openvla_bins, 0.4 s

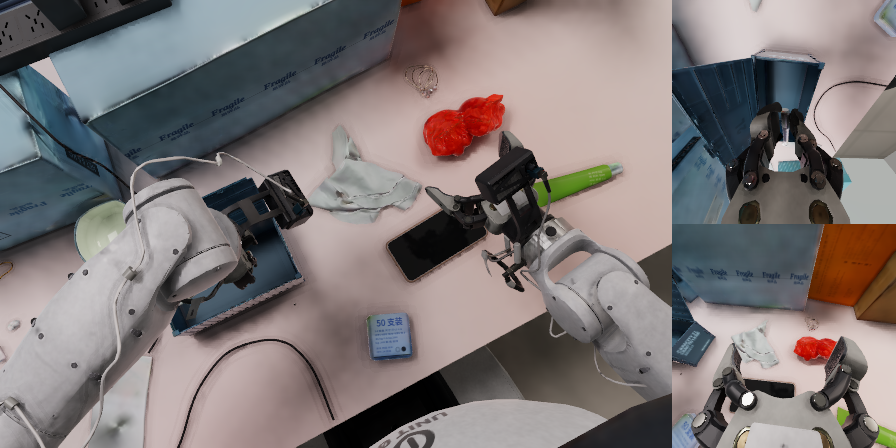R 174 -89 766, -57 -71 41, 80 -59 10, 120. L -130 47 771, 9 13 99, 54 83 -15, 11. Camera 919, 0 -17 -98

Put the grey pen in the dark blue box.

128 128 128 128 128 128 255 130 129 133 130 131 145 0
